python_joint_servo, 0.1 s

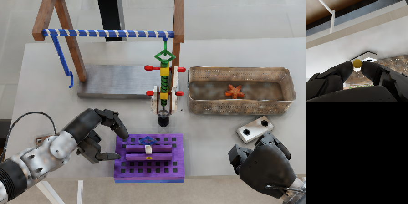R joints -55 -66 122 -7 -43 53 -53, 306 -183 53, 66 -20 -72, 34 94 6, 10, tips -18 91 121, -16 109 113, -53 60 57. L joints -44 60 -75 8 -42 2 11, 311 105 53, -16 -76 -63, 98 -20 -1, 38, tips 4 58 128, 3 105 132, 42 40 58. Camera -3 -1 702, 55 5 -83, 6 -100 -2
right.servo_j([-0.960, -1.151, 2.123, -0.116, -0.747, 0.922, -0.931])
right.gripper.move(0.010)
right.move_thumb(-0.018, 0.091, 0.121)
right.move_index(-0.016, 0.109, 0.113)
right.move_middle(-0.053, 0.060, 0.057)
left.servo_j([-0.772, 1.044, -1.306, 0.142, -0.737, 0.026, 0.198])
left.gripper.move(0.038)
left.move_thumb(0.004, 0.058, 0.128)
left.move_index(0.003, 0.105, 0.132)
left.move_middle(0.042, 0.040, 0.058)

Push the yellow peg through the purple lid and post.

right.servo_j([-0.943, -1.099, 2.212, -0.206, -0.932, 1.097, -0.878])
right.gripper.move(0.000)
right.move_middle(-0.053, 0.060, 0.056)
left.servo_j([-0.757, 1.017, -1.317, 0.182, -0.712, 0.001, 0.199])
left.gripper.move(0.045)
left.move_thumb(0.003, 0.059, 0.128)
